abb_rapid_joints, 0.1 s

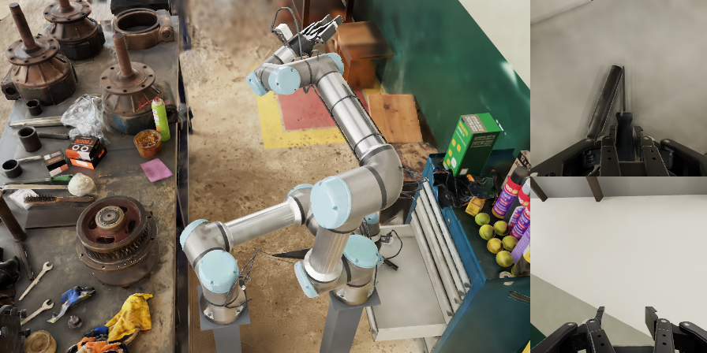R joints 105 -97 84 -50 155 -88, 485 -206 1403, 42 -83 37, -87 -25 43, 56. L joints 20 6 48 -154 -102 -128, 348 -496 233, -14 -22 -97, -84 54 0, 27. Camera -790 202 2138, 67 -10 -73, -15 -99 0
T_ROB_R: MoveAbsJ [104.9,-97.0,84.0,-49.7,154.9,-87.5], vmax, fine, tool0;
T_ROB_R: g_MoveTo 56.1;
T_ROB_L: MoveAbsJ [20.1,6.2,48.2,-153.7,-101.8,-127.9], vmax, fine, tool0;
T_ROB_L: g_MoveTo 26.7;

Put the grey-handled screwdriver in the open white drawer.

T_ROB_R: g_MoveTo 56.4;
T_ROB_L: MoveAbsJ [20.1,6.8,47.5,-153.6,-101.8,-127.9], vmax, fine, tool0;
T_ROB_L: g_MoveTo 0.4;
